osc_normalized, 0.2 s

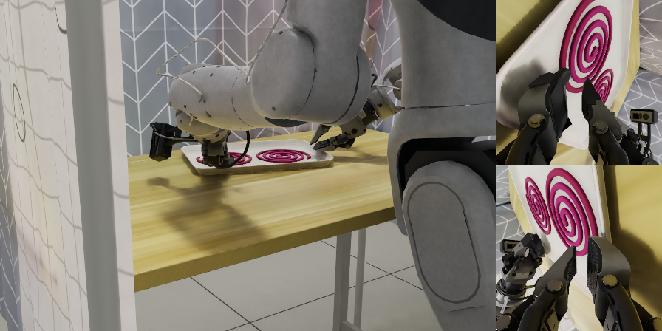R 405 -79 30, 50 65 -58, -36 -45 -82, 9. L 436 142 32, 63 -53 -57, 44 -37 82, 9. Camera -545 736 313, 80 -54 -26, -56 -83 0

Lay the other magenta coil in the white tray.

[-0.039, -0.054, 0.049, 0.000, 0.000, 0.000, 0.83, -0.052, 0.045, 0.052, 0.000, 0.000, 0.000, 0.83]
